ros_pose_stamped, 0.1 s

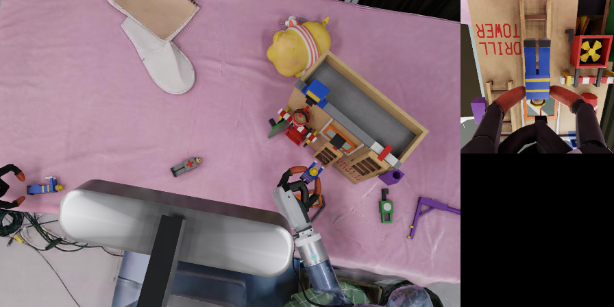R 397 -195 130, 87 -49 -9, 49 87 1, 27, tips 28 104 115, 23 126 139, 4 69 73, -14 77 67, -32 79 67. L 232 497 55, 15 -51 -85, 95 30 -1, 37, tips -17 92 121, -3 124 150, 7 71 81, 25 77 72, 45 80 77. Camera 228 -36 1111, 18 4 -98, 20 -98 0
right_pose: {position: {x: 0.3966, y: -0.1948, z: 0.1304}, orientation: {x: 0.190, y: 0.715, z: -0.166, w: 0.652}}
right_gripper: {position: 0.0275}
right_thumb: {thumb_x: 0.0283, thumb_y: 0.1035, thumb_z: 0.1146}
right_index: {index_x: 0.0226, index_y: 0.1262, index_z: 0.1389}
right_middle: {middle_x: 0.0036, middle_y: 0.0689, middle_z: 0.0733}
right_ring: {ring_x: -0.0136, ring_y: 0.0774, ring_z: 0.0675}
right_little: {little_x: -0.0325, little_y: 0.0794, little_z: 0.0674}
left_pose: {position: {x: 0.2318, y: 0.4972, z: 0.0552}, orientation: {x: 0.567, y: 0.776, z: -0.167, w: 0.220}}
left_gripper: {position: 0.0369}
left_thumb: {thumb_x: -0.0173, thumb_y: 0.0916, thumb_z: 0.1212}
left_index: {index_x: -0.0027, index_y: 0.1239, index_z: 0.1498}
left_middle: {middle_x: 0.0070, middle_y: 0.0714, middle_z: 0.0807}
left_ring: {ring_x: 0.0247, ring_y: 0.0768, ring_z: 0.0716}
left_little: {little_x: 0.0451, little_y: 0.0797, little_z: 0.0771}

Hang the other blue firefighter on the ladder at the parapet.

right_pose: {position: {x: 0.4035, y: -0.1988, z: 0.1303}, orientation: {x: 0.189, y: 0.714, z: -0.168, w: 0.653}}
right_gripper: {position: 0.0006}
right_thumb: {thumb_x: 0.0284, thumb_y: 0.1034, thumb_z: 0.1147}
right_index: {index_x: 0.0226, index_y: 0.1260, index_z: 0.1388}
right_little: {little_x: -0.0325, little_y: 0.0794, little_z: 0.0673}
left_pose: {position: {x: 0.2327, y: 0.4932, z: 0.0490}, orientation: {x: 0.564, y: 0.778, z: -0.168, w: 0.220}}
left_gripper: {position: 0.0433}
left_thumb: {thumb_x: -0.0173, thumb_y: 0.0921, thumb_z: 0.1205}
left_index: {index_x: -0.0026, index_y: 0.1232, index_z: 0.1497}
left_ring: {ring_x: 0.0247, ring_y: 0.0768, ring_z: 0.0717}
